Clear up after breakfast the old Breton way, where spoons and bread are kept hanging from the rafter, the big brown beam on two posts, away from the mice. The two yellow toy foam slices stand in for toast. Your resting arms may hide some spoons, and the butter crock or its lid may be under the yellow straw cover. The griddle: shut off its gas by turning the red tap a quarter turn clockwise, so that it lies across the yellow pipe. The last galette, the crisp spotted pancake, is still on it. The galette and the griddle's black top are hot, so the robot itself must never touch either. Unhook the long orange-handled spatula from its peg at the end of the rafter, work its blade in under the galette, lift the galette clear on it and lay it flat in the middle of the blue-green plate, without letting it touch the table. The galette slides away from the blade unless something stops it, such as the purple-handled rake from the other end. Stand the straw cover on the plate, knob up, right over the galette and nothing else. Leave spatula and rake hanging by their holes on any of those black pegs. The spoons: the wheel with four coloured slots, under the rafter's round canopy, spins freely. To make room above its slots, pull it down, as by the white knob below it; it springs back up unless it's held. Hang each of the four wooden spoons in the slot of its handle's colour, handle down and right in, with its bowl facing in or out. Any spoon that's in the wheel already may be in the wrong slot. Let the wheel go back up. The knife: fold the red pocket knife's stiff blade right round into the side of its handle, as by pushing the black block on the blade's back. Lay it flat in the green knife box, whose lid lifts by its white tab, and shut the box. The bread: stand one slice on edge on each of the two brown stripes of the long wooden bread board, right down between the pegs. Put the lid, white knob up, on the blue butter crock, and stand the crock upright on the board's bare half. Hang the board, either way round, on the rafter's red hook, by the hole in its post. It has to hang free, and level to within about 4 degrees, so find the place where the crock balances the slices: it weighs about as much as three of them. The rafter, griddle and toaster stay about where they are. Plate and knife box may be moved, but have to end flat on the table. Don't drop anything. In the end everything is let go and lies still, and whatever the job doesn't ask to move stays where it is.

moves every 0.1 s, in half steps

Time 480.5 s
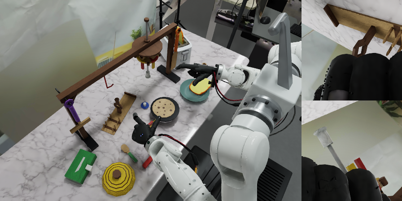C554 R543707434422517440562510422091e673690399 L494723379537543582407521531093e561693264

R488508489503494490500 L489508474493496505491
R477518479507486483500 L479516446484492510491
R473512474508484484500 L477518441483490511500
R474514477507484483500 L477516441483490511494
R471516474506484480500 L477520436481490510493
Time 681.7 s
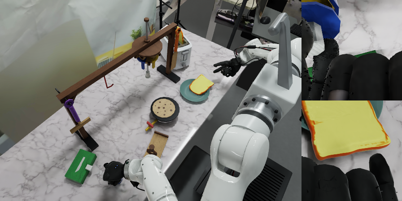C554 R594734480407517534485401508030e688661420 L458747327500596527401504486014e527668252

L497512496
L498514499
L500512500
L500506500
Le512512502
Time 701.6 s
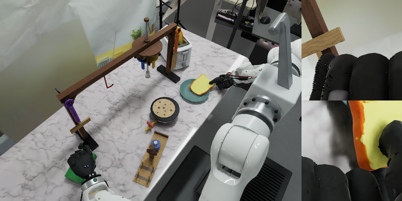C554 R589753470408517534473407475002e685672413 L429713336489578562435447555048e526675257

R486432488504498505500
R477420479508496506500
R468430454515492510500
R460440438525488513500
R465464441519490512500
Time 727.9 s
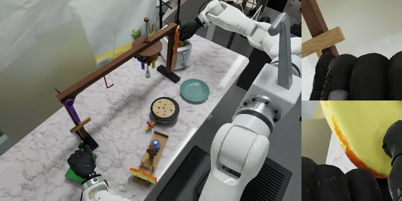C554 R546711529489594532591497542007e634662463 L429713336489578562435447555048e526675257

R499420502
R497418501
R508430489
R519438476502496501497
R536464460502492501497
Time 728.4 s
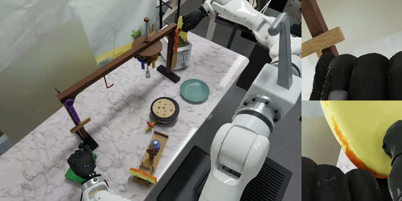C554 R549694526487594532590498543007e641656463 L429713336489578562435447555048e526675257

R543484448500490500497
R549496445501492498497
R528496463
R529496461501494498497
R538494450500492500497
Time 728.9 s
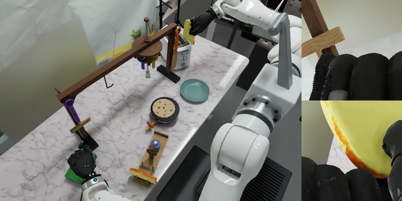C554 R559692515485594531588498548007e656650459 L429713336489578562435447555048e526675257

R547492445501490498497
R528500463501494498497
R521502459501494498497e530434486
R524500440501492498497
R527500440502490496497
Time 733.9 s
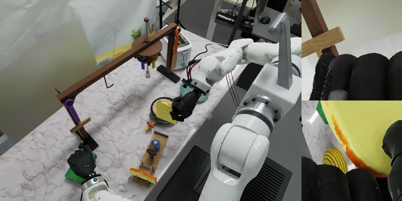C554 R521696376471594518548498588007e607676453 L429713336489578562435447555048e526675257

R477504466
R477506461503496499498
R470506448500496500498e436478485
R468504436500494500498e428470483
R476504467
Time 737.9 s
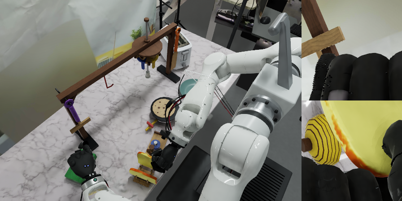C554 R502728333470594515540498592007e574677426 L429713336489578562435447555048e526675257

R502510501
R500512500
R502510501
R501512503
R499512502
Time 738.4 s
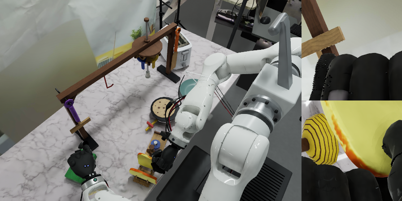C554 R502730333470594515540498592007e575678426 L429713336489578562435447555048e526675257

R499512502
R499506502
hold
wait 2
R501512498504500497498
R499522497
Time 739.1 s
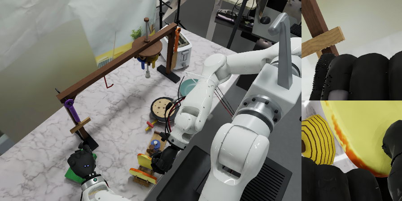C554 R502733333470594516540497592007e574678425 L429713336489578562435447555048e526675257

R499522497504500497498
R500520500505500498498
R499516497
R500516500504500497498
R498516499504500497498
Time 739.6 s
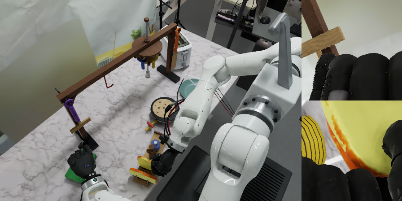C554 R502737333472594519540493591007e574679422 L429713336489578562435447555048e526675257

R499516497505500498498
R501514498
R502508501503500499521
R499502502501500498521
R499500502501500498513
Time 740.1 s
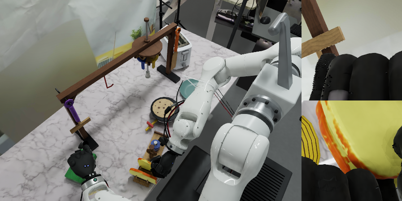C554 R502739332473594521540491591019e573679421 L429713336489578562435447555048e526675257

hold
hold
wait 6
R517464493
R534430486
R546434502488498505500
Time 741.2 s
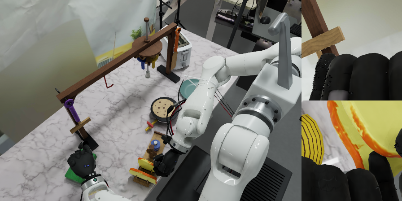C554 R506731332473594521540491591021e575679424 L429713336489578562435447555048e526675257

R551464531478500507500
R546498558473504504500
R544508550468500501500
R532514537476500499500
R528512533472502497500e563510540
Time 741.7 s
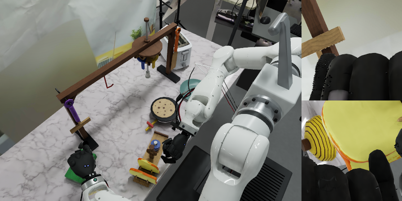C554 R514731344471596500542513590021e590680441 L429713336489578562435447555048e526675257

R528510533465500493500
R522512541464504488500
R515506532464504488500
R513506527464504486505
R509506525465504484505
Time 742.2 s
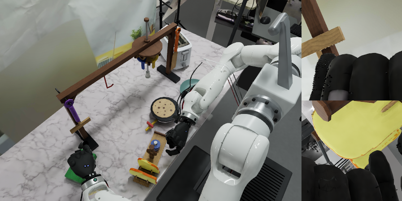C554 R519732352481593469546536581023e603681448 L429713336489578562435447555048e526675257

R505504521465506481500
R503506520465506480500
R502506517468506479500
R502506517470506480500
R502504513470508480500
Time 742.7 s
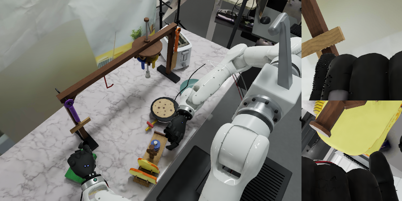C554 R520732356495581442558550565024e608683448 L429713336489578562435447555048e526675257

R502506513470508475500e521522486
R502504510470508475500
R498502508470510475500
R499502506472510476500
R500502504473512474500
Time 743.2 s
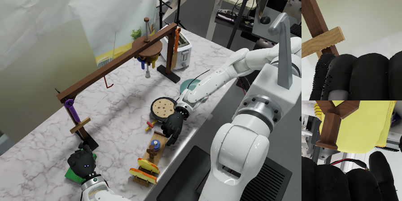C554 R520732358506563422574550546024e611687445 L429713336489578562435447555048e526675257

R498502504473512474500
R499502502474512475500
R498504504475514474500
R499504502475514474500
R500504500477516475505
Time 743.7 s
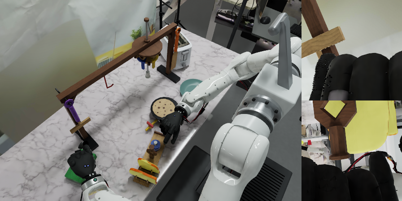C554 R519732359507541409589539525025e615691442 L429713336489578562435447555048e526675257

R498502499478518473505
R499500497478518473500
R498500499477518475500
R499500497479520475500e531518480
R499500497480522474500e533518479
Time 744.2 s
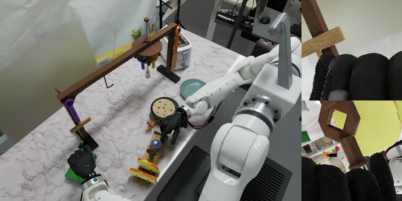C554 R517732359498522402598519502028e620694438 L429713336489578562435447555048e526675257

R497498496480522474500
R496498498482522475500
R499498497482524475500
R500500496481524476500
R498500495483524477500
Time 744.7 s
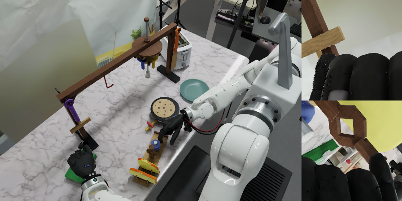C554 R516732359480508402598494480028e627697434 L429713336489578562435447555048e526675257

R497498496483526476500
R498496495483526477500
R497496492484526478500
R497496494484528478500
R497494494483528477500e524518454
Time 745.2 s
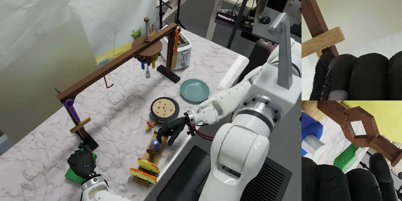C554 R514733359457501410586470459028e632700427 L429713336489578562435447555048e526675257

R500496496489516487500e517512468
R502496496496504498500
hold
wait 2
R486506502505500512500
R470512502513502523500
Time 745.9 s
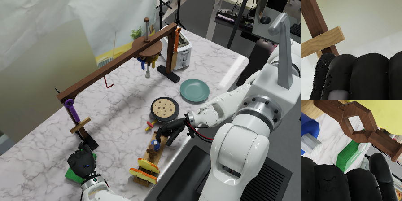C554 R512732359453499412585473455028e632702423 L429713336489578562435447555048e526675257

R464520504516502526500
R464522504516500526500
R463522501515500524500
R462520496513500523500
R473514483509500514500
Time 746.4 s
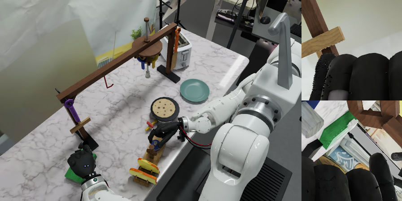C554 R503735358453499412588498453028e623704419 L429713336489578562435447555048e526675257

R483512480
R489506478
R489502483
R491502486
R493502487
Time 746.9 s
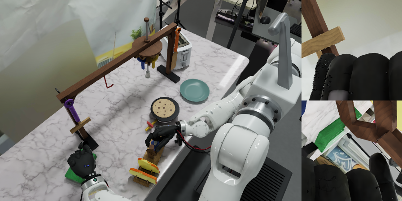C554 R500736354453499412588499453028e620705415 L429713336489578562435447555048e526675257

R493502487
R491502486
R493502487
R497502494502500501469
R499502497502500501469
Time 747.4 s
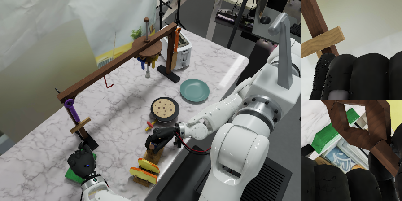C554 R498736351453499412588500453015e618705414 L429713336489578562435447555048e526675257

R500502500502500501489
R500502500500500500489
R500502500501500498489
hold
hold
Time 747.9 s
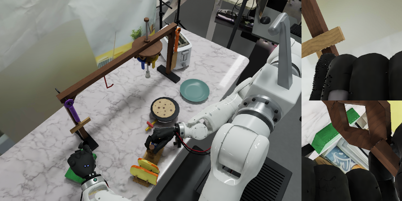C554 R498736351453500412588500453016e618705414 L429713336489578562435447555048e526675257

hold
hold
R500486500
R500470500
R501454503499502502490
R497442505497504505490
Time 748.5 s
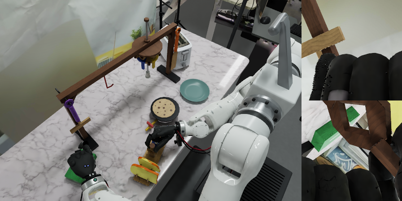C554 R499731352452501412588499452016e620705415 L429713336489578562435447555048e526675257

R500432513497510505490
R503428520496514503490
R500424527495514504490
R494424533495514504490
R487432543495514504490
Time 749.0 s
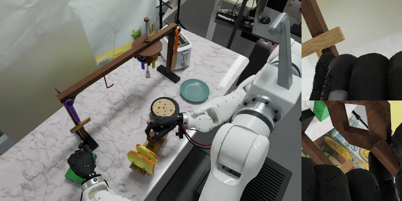C554 R498716359442500419581500442016e623705417 L429713336489578562435447555048e526675257

R483436545495512504490e507500499
R479442550498512504490e503500499
R475442552498512504490
R471444555498510504490
R468444558498510504490
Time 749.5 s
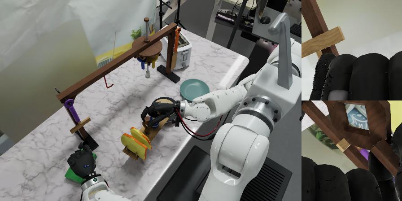C554 R492704372434498424576499434016e622704419 L429713336489578562435447555048e526675257

R467446559498510504490
R468448558498508504490
R465450558500508504490
R465454558500510504490
R477470535498506504490e487500495
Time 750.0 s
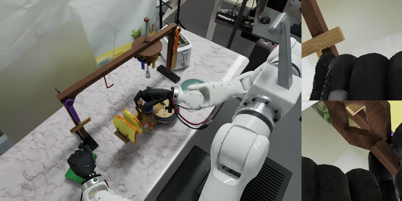C554 R485694386429497430571499429016e617703422 L429713336489578562435447555048e526675257

R476478537498506504490
R468478549498508504490
R461478558499510502490
R463482549499508502490
R471490539499506502490
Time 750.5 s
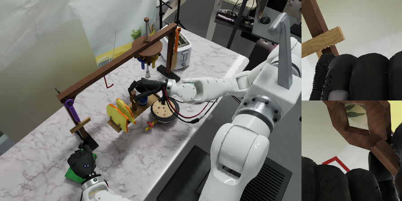C554 R477691397425496434566499425016e612702422 L429713336489578562435447555048e526675257

R483492523
R484492518
R482492518499502502490
R482492522501504503490
R487492516
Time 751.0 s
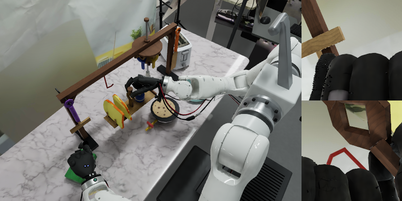C554 R473692401424496436565499424016e610701423 L429713336489578562435447555048e526675257

R490492515498504504490
R488490514
R489492512
R488492514
R491492509
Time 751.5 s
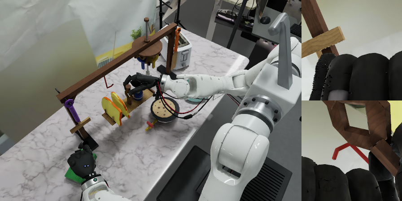C554 R471691405423495437563499423016e608701423 L429713336489578562435447555048e526675257

R495492504
R497492501
R498492499
R498492499
R500492500
R499492502
R499492502
R498492499
R498492499
R500492500
R500492500
R500492500
R498492499
R498492499
R499494502
R499494502
R499494502
R499494502
R499494502
R500496500
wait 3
R483496516
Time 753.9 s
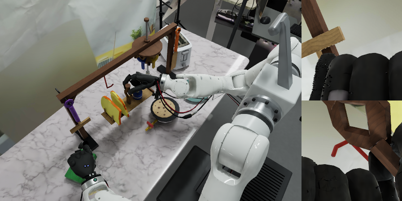C554 R470691405423494437564499423016e607700423 L429713336489578562435447555048e526675257

R467496533
R458498546499500497490
R460502547
R461502545
R462502543499500497490
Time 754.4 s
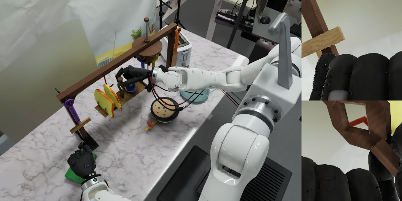C554 R461690415423495436564498423016e600696426 L429713336489578562435447555048e526675257

R465504536
R471502530
R475504523
R477504522
R477504509
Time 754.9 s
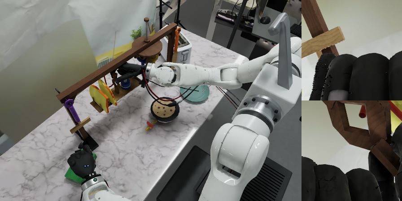C554 R454690421423495436564497423015e593693427 L429713336489578562435447555048e526675257

R479504493
R482506484501500498490
R487510486504500497490
R490510493
R492510494503500495490
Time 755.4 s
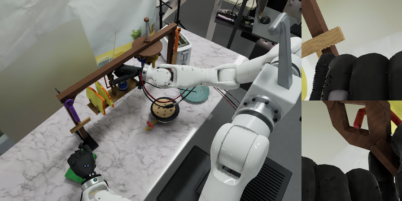C554 R451691419423497436564497423015e590692425 L429713336489578562435447555048e526675257

R492510494503500495490
R493508492
R494512495504500497490
R496516495505500496490
R499510497
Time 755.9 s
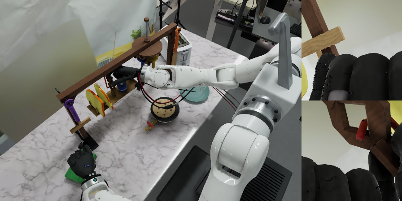C554 R449692417423500436564498423015e588691425 L429713336489578562435447555048e526675257

R499506497
R499506497
R499506497
R501506498
R501506498
R501506498
R501506498
R499506497
R499504497
R500504500
R500504500
R501504498
R501504498
R501504498
R501504498
R501504498
R500504500
R500504500
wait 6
R500502500500500500521
R501502498500500500521
R501502498500500500513
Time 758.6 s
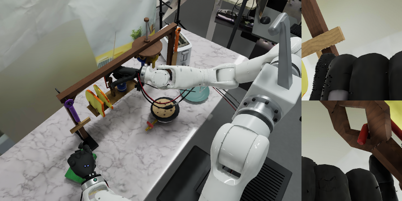C554 R449693417423501436564498423028e588691425 L429713336489578562435447555048e526675257

hold
hold
R499496502
R499496502
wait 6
R511500510 L525488491508496493500
R520500517 L552476482517492489500
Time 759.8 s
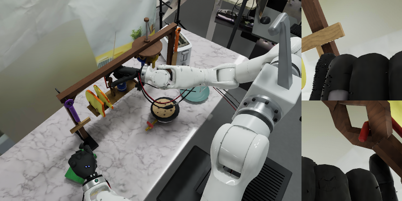C554 R450693418423501436564498423029e590691425 L432711335490575565432447551048e530675255

R523500521 L561478478518492487500
R530498507 L558480483522490484500
R539498498 L555478490525488482500
R548498473 L546486499524488483500
R552496453 L533488506522490484500
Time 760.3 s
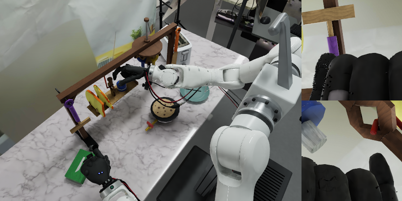C554 R460693418423501437563498423029e598695427 L445706333493562578420449533048e545677251

R545496449 L523492508518492487500
R546496452 L520494510518492487500
R552494453503498499500 L520496513521490486500
R546496454 L519498512517492489500
R551486468508492497500 L519500512515492488500
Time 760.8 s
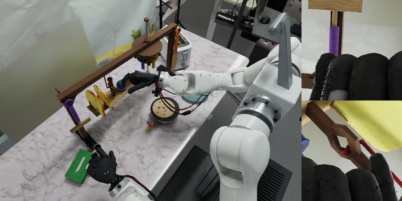C554 R472693407424503435565499424029e608698427 L449705335492549587413454518048e552681253

R562478481513488496500 L516498513519490485500
R562474485513488496500e548494529 L517498515518492487500
R562470489513486496500e546488533 L514498516517492489500
R563464504516484495500 L512498515518492487500
R565458514518484496500 L513498518518492487500
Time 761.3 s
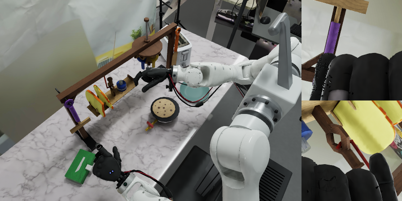C554 R487687407433516428574504432029e620695437 L453705338490535593407463504048e558685256

R543466504512490499500 L507498513513494493500
R539466507512488499505 L509498514513496493500
R551466515517484498505 L509498514517492489500
R559454526520482501500 L512498515518492487500
R537468510511488501500 L510498512511496492500
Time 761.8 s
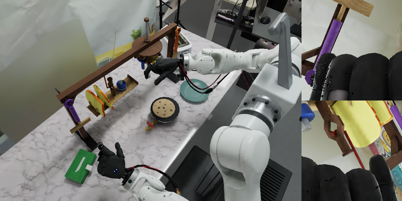C554 R499680411442527423581511443033e630686448 L455704341487524596404471494048e563688259

R536472517513488500500 L509496514514494491500
R549470523516482499500 L510496514518492487500
R552460534520484501500 L513498518518492487500
R553462532521482502500 L513498518520490488500
R554464535524480501500 L514496521523490487500
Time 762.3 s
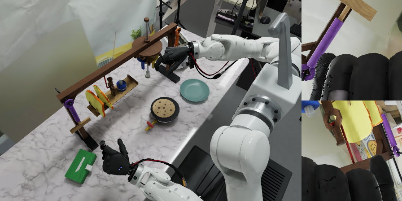C554 R512673417455539420589518459033e641674455 L458704345481511598403484483048e568692264

R543472534520484501500e540458514 L513496518520492488500
R542474536521484502500e540458510 L511494517521492486500
R550478542524482501500 L512496520522490484500
R536482539520488501500 L511496517517492489500
R533486540521486502505 L506496510509496496500
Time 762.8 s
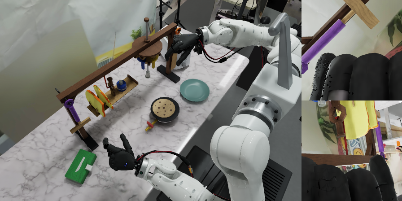C554 R523667426466554423594526477034e651662458 L461704349475498597403498475048e573695270

R542486545526480502505
R527488539519490503500
R524492540521490504500
R537494546528482503500
R537496562532482503500
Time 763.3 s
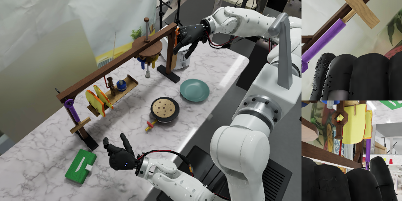C554 R532665436476570432595532499036e657653459 L461703349474497597403498474048e573695271

R534496561533482506500
R529502558533482506500
R526504559534482504500e500500500
R524506558533484506500
R522506557534484509500
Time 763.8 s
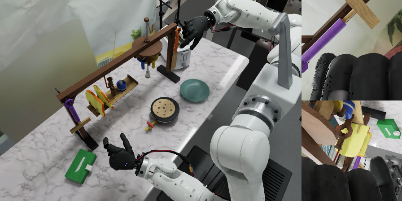C554 R540666451481587454591533526036e658650459 L461703349474497597403498474048e573695271

R521516554533484506500
R517516554531486505500
R515518553533486506500
R514518550533486506500e503484504
R514522550534486504505e505478503
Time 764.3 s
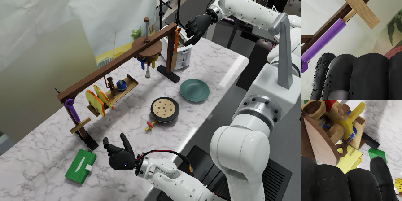C554 R544672464482596481584525548037e658651459 L461703349474497597403498474048e573695271

R512524551534486504505
R511526548533486506500
R511524548533486506500e506476501
R511526544531488505500e508474502
R507522538528490503500
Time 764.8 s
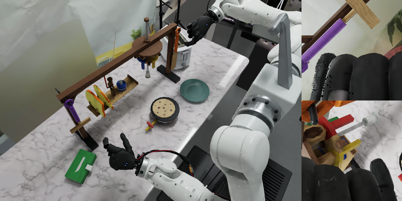C554 R547678477478597509576512563041e659647459 L461703349474497597403498474048e573695271

R505520530521492502500
R502508517511496501500
R503508515508496502500
R502508517512496502500
R503510515511498501500
